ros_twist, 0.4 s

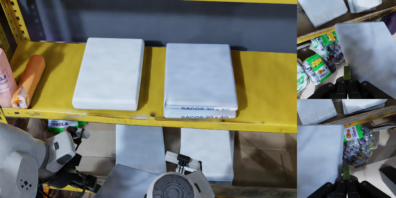R 312 -39 210, 36 -1 -93, -26 -96 -9, 0. L 372 148 206, 12 -53 -84, -40 -80 45, 0. Camera -108 -5 1101, 66 2 -75, 1 -100 -2

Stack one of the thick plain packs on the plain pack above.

right_twist: {linear: {x: -0.004, y: -0.091, z: 0.223}, angular: {x: 0.04, y: 0.06, z: 0.18}}
right_gripper: {position: 0.000}
left_twist: {linear: {x: -0.038, y: -0.083, z: 0.224}, angular: {x: 0.12, y: 0.04, z: 0.22}}
left_gripper: {position: 0.000}
